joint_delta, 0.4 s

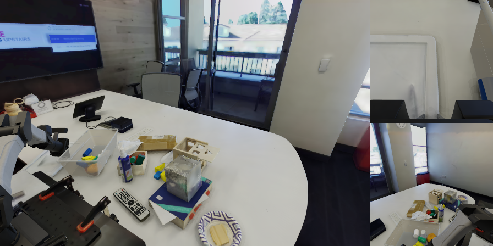R joints 54 166 119 1 19 18, 399 483 21, 66 35 -67, 48 -88 1, 16. Camera -14 -529 654, 79 43 -44, 48 -88 0

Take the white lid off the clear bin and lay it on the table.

R503502501501503499484
